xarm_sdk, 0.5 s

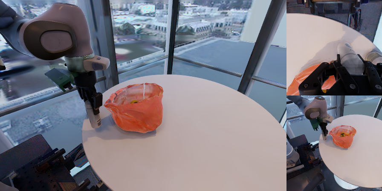R 361 40 117, -1 -2 -100, 0 100 -2, 42. Camera 163 -406 454, 63 57 -53, 67 -74 -2
arm.set_servo_cartesian([361.2, 40.3, 116.6, -178.8, -0.6, 180.0])
arm.set_gripper_position(406)

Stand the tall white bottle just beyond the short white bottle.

arm.set_servo_cartesian([387.8, 70.5, 255.2, -180.1, -0.1, 180.6])
arm.set_gripper_position(25)
